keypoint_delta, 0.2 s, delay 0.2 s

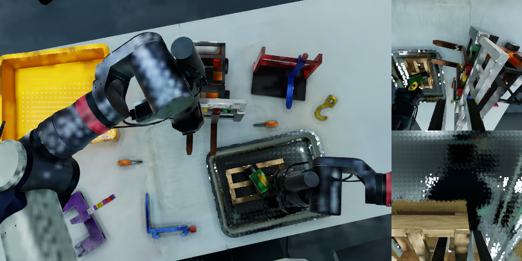R 243 972 22, -19 98 -4, 20 0 -98, 29. L -12 709 196, 19 98 4, -20 0 98, 24. Camera 992, 0 98 21, 100 0 0

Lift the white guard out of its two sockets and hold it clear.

R500500500499500504501500496 L495492507501499497500500506
